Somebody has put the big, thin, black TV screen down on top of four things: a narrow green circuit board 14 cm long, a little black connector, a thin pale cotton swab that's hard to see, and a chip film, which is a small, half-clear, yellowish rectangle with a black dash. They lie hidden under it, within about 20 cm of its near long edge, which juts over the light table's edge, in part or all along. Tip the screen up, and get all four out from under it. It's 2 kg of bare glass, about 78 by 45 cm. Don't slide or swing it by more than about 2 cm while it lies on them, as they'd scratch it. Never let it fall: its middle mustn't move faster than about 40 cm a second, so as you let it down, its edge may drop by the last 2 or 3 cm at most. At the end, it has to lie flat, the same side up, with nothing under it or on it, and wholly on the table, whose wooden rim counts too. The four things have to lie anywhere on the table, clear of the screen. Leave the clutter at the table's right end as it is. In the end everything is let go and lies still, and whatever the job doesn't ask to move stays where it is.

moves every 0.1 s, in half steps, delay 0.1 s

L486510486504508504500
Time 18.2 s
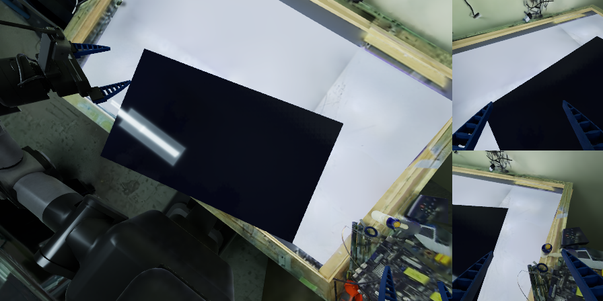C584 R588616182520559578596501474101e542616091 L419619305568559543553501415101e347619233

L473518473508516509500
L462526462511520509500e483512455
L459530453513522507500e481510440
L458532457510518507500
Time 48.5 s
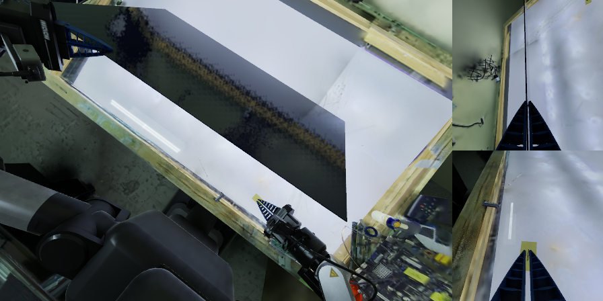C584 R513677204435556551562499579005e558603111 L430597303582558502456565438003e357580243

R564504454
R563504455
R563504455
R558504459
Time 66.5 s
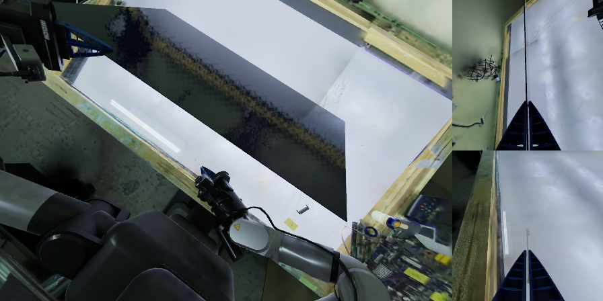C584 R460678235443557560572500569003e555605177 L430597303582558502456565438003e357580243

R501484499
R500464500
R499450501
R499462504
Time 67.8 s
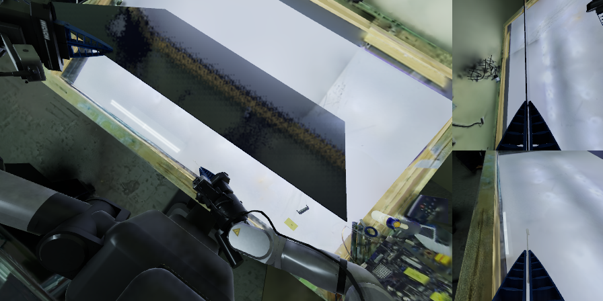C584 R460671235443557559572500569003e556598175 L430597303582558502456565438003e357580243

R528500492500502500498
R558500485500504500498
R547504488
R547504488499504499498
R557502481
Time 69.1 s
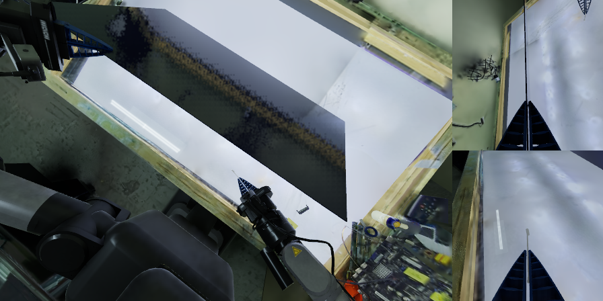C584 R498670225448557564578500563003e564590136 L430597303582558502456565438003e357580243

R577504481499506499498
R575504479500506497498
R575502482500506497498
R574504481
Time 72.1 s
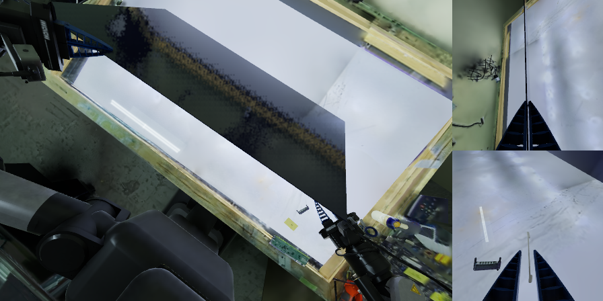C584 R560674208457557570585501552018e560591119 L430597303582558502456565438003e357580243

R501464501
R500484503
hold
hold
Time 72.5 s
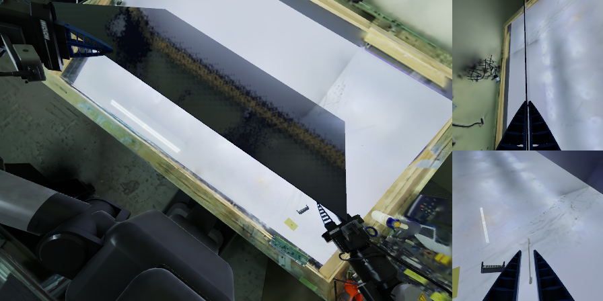C584 R560670209457557570585500553018e559589117 L430597303582558502456565438003e357580243

hold
hold
R506486494500500500540 L493510490503500500498
R509474489500500500540 L487520482506500497498
R516454479501500499538 L478534472510500493498
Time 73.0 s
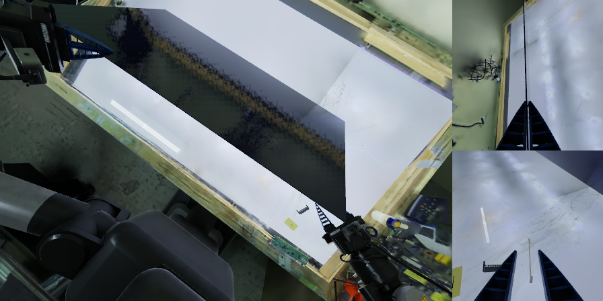C584 R560667207457557570585501553050e558588115 L429599301582557503456567440003e354580239

R519440473501500499520 L473542464513500490498
R517452480501502499508 L478534472507498493498
R517454483 L479538470507498493498
R516448476 L476546464513500490498
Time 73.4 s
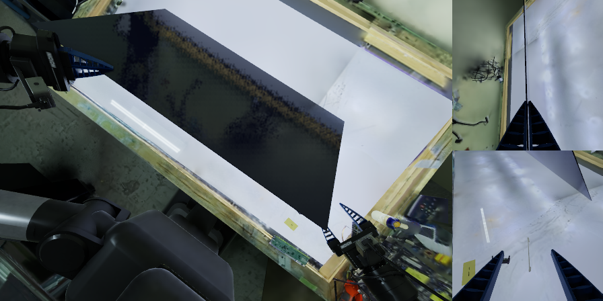C584 R563658202457557570585501552070e555586109 L424606295585551508460574446003e347583227

R519450479 L478544466511500492498
R513464485 L479546467510500490498
R509472489 L479552464514500489498
R507478490 L482546467510500490498
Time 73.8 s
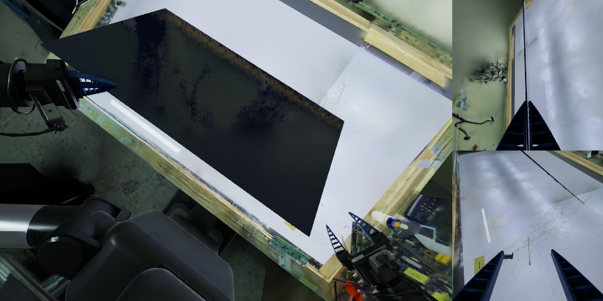C584 R566650199457557570585500552070e553585106 L419616288589545513465582454003e342589216

R504488496 L482548470510500490498
R503496500 L482556467513502487498
R500500500 L485552470510500490498e492558458
L487552473510500490498e495562460
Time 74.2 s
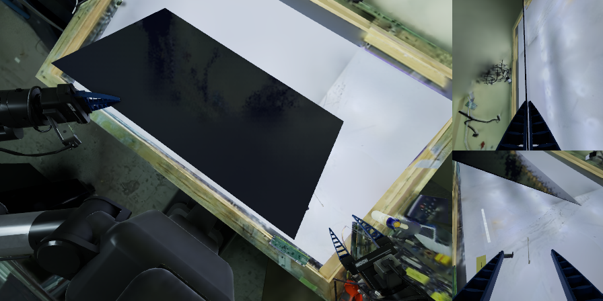C584 R566648198458557570586500552070e552585105 L415626283591537517471588461003e340599206

L488558470514502489498
L490552473511502489498
L492554474510502490498
L490560473511502489498
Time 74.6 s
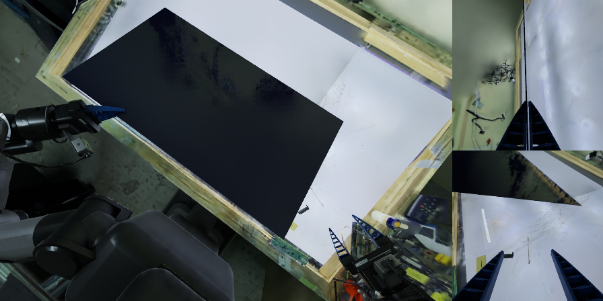C584 R566648198457557570585500552070e552585105 L412639278594528521478594472003e340612197

L492554474510502490498
L495556477510502490498e514566477
L495564477513502487498e520574480
L496556479511502489498
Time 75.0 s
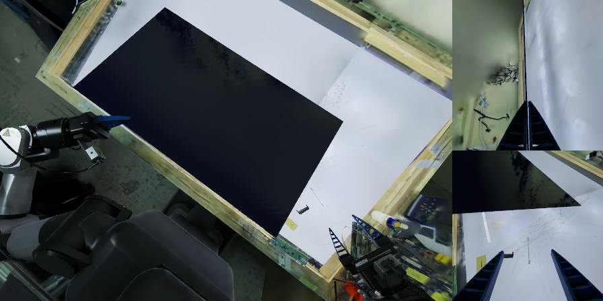C584 R566648198457557570585500552070e552585105 L409650275595521523484597480002e343623193

L499554482511504489498
L499562482513504487498
L503542483506504492498
L507528487501506510514
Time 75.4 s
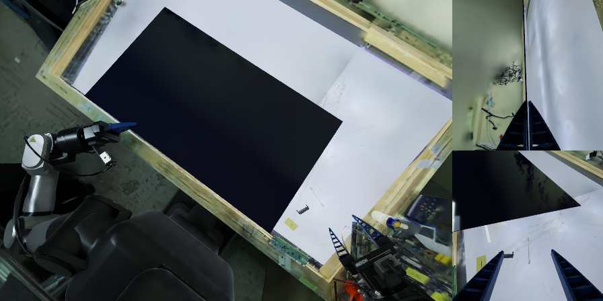C584 R566648198457557570585500552070e552585105 L407661273596514525489599488004e346631192

L509530489500508525514
L510534487498508530521e482454504
L510530487498508527511e483456506
L510530485497508525514
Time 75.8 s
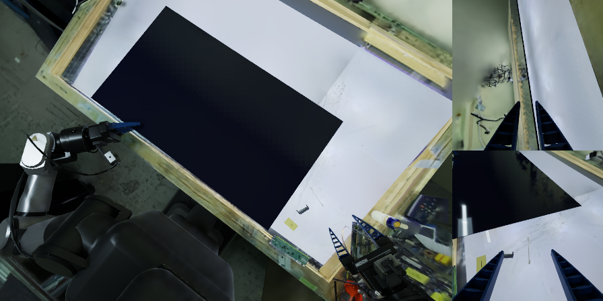C584 R566648198457557570585500552070e552585105 L408667274592530524472595488028e344627192

L513528485497506523508
L511522486498506518509
L511518486498506516505
L497510486497506508500
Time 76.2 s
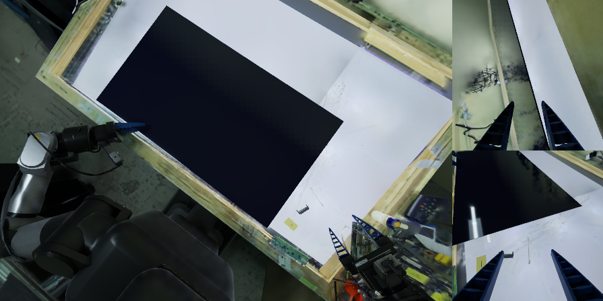C584 R566648198457557570585500552070e552585105 L408672274587543523459590488043e343623193

L485502481
L472502483
L466502483
L465500481
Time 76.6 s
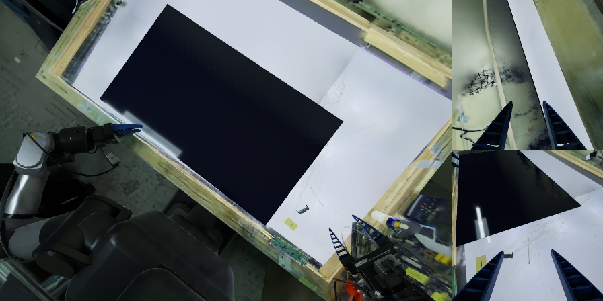C584 R566648198457557570585500552070e552585105 L404673273587544522458590488044e342622193

L500500500500500500500
L500500500500500500500
L509498489499506499500
L499504487
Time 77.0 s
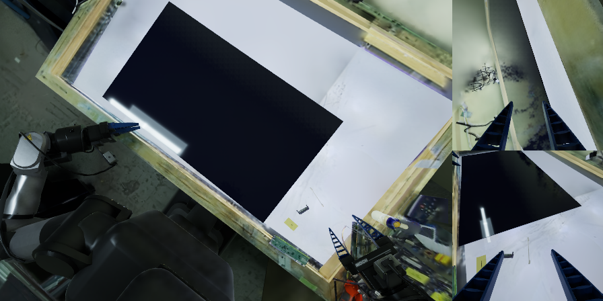C584 R566648198457557570585500552070e552585105 L402670274588542524460591489043e343622192

L502508487
L503508486
L503508486
L503508486
L503506489
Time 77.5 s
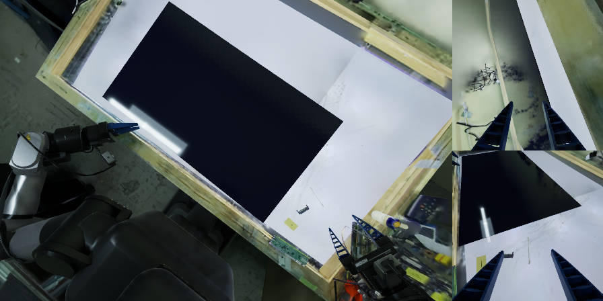C584 R566648198457557570585500552070e552585105 L402670273588542523459591489043e343622192

L501504493
L501502496
hold
hold
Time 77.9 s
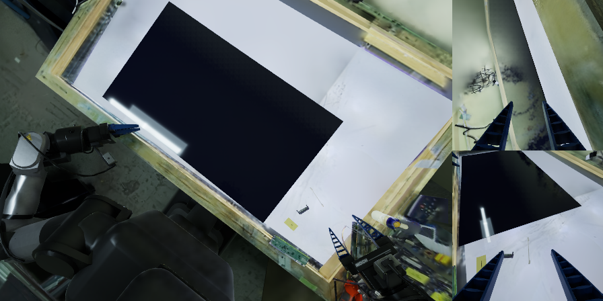C584 R566648198457557570585500552070e552585105 L403671272588543522459590489043e342621192

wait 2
L492482497
L483462497
L460434494
L445418490
L445434492
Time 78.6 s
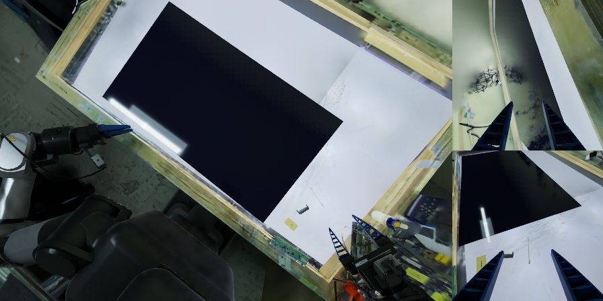C584 R566648198457557570585500552070e552585105 L396659270588542521459591488043e342616191

L456454495
L476476498
L490492501
L499498501
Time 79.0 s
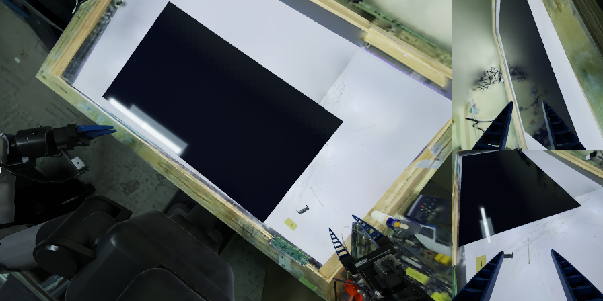C584 R566648198457557570585500552070e552585105 L391654269588543521459590488043e342612189

Le500490500
hold
hold
hold
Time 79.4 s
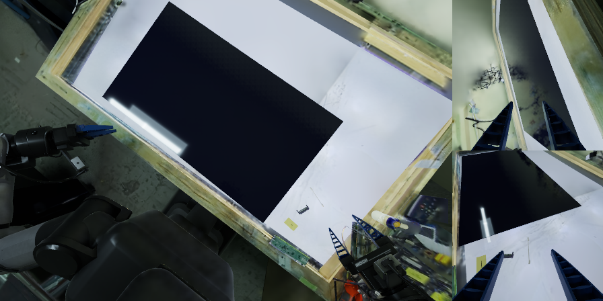C584 R566648198457557570585500552070e552585105 L391654269588543521459590488043e342611189

hold
hold
hold
hold
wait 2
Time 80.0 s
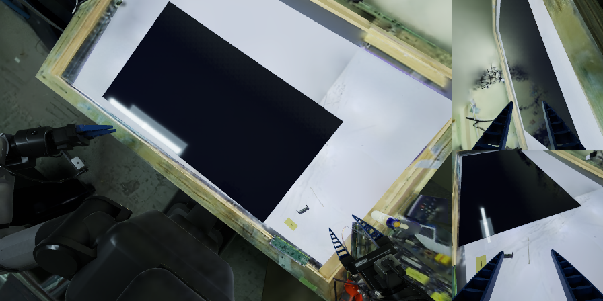C584 R566648198457557570585500552070e552585105 L391653269588543522459590489043e342611189

hold
hold
hold
hold
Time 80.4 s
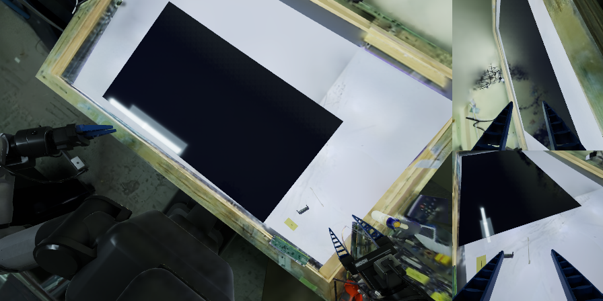C584 R566648198457557570585500552070e552585105 L391653269588543522459590489043e342611189

hold
hold
hold
hold
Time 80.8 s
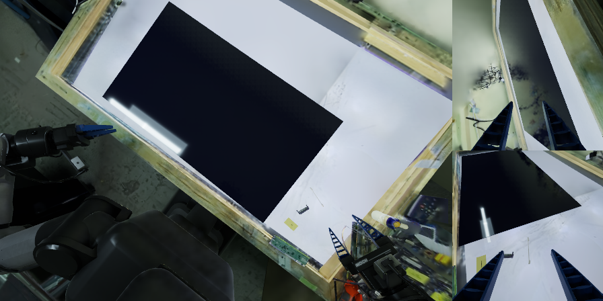C584 R566648198457557570585500552070e552585105 L391653269588543522459590489043e342611189

done
